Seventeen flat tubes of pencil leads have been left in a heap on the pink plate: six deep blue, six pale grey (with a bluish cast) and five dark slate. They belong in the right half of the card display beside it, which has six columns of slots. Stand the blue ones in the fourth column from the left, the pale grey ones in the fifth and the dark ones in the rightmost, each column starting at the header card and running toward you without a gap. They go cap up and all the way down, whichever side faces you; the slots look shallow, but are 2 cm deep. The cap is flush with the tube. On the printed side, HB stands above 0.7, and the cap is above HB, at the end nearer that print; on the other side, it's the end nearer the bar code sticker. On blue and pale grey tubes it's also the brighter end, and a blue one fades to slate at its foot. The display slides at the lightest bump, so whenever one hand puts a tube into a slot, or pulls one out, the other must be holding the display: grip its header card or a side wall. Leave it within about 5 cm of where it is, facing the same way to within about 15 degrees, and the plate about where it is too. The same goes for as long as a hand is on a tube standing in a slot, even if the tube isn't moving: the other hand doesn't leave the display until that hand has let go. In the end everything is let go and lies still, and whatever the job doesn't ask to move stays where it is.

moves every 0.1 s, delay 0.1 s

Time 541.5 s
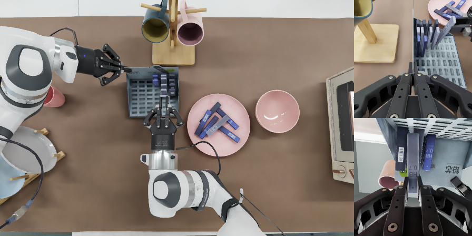C583 R488685291502510599401510501017e558598177 L459682313577564502502501400003e395601199

R498497498 L497504499
R501497498 L497504499
R502498498 L497504499
R503498498 L497504499
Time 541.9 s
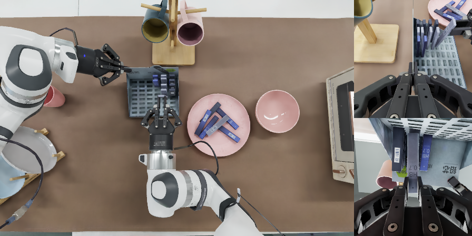C583 R486686291501510600401510500017e558598177 L459682313577564502502501400003e395601199

R503498498 L497504499
R503498498 L497504499
R503498498 L497504499
R503498498 L497504499
R503498498 L497504499
R503498498 L497504499
R503498498 L497504499
R503499498 L497504499
R503499498 L497504499
R502500498 L497504499
